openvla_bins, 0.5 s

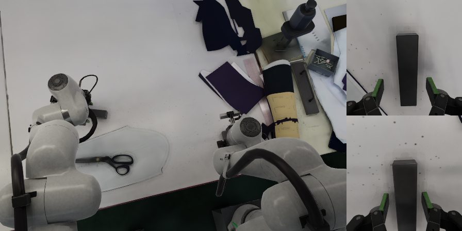R 246 125 1255, -1 26 97, 97 -23 7, 60. L -374 -12 1277, 1 29 96, 10 -95 29, 76. Camera 1267, 0 -28 -96

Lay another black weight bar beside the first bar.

155 91 76 128 128 128 170 128 130 136 128 127 128 168
